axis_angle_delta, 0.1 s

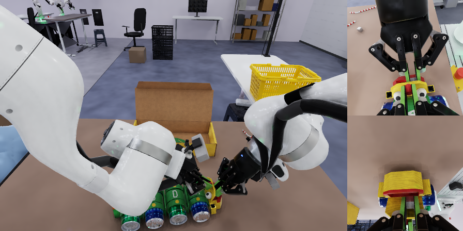R 277 -132 72, -9 57 -82, -99 -15 1, 16. L 284 -96 93, 12 -74 -66, -99 -16 0, 14. Camera -113 2 595, 84 1 -54, 2 -100 1

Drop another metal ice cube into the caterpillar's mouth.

right position: 0.0 0.0 0.0; rotation: 0.12 -0.35 -0.93 0.1; gripper: 0.3
left position: 0.0 0.0 0.0; rotation: 0.69 0.69 0.23 0.1; gripper: 0.0
